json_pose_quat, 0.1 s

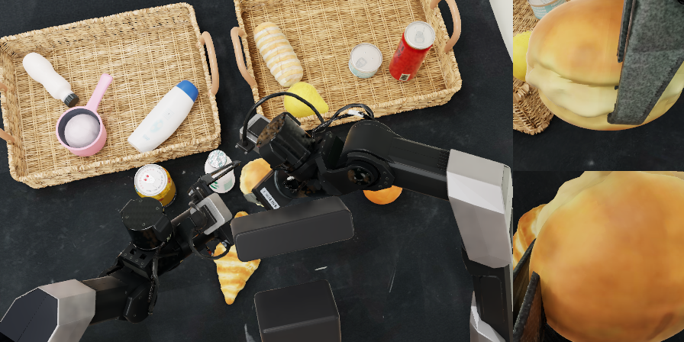R 328 -14 179, 28 42 -86, 56 -80 -21, 65. L 317 11 184, 40 -90 -15, -91 -37 -18, 93. Camera 72 59 1142, 28 -7 -96, -23 -97 0
{"right": {"position": [0.328, -0.014, 0.179], "rotation": [0.169, -0.929, -0.264, -0.198], "gripper": 0.065}, "left": {"position": [0.317, 0.011, 0.184], "rotation": [0.305, 0.595, -0.471, 0.576], "gripper": 0.093}}

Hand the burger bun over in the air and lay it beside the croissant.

{"right": {"gripper": 0.024}, "left": {"position": [0.321, 0.002, 0.180], "rotation": [0.304, 0.595, -0.470, 0.577], "gripper": 0.094}}
